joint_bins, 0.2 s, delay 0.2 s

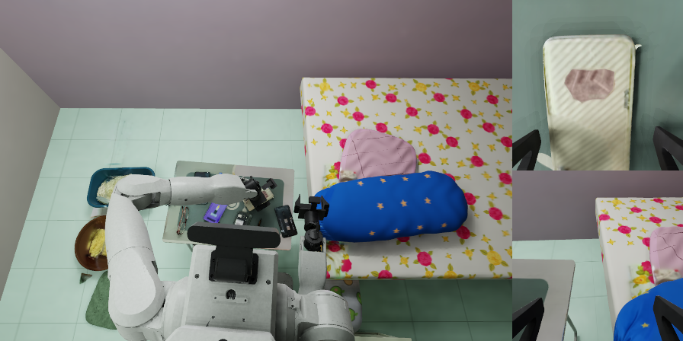R joints 30 -4 -3 126 -3 -27 0, 449 -260 165, 93 -3 -36, -1 -100 4, 90. L joints 62 29 -102 -95 93 51 -30, 474 -38 27, 12 -16 -98, -81 -58 0, 90. Camera 34 -45 1362, 40 2 -92, 7 -100 1

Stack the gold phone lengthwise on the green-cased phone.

128 128 128 128 128 128 128 253 128 127 127 130 126 127 130 253
